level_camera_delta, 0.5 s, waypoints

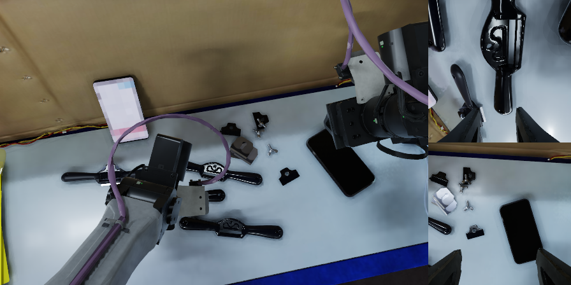R 218 519 279, -12 89 44, 96 -1 27, 60. L -119 679 192, -21 92 32, 3 33 -94, 29. Camera 739, 0 91 42, 100 0 0

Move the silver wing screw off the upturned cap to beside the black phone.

R463553539501498501489 L483489495500496478499
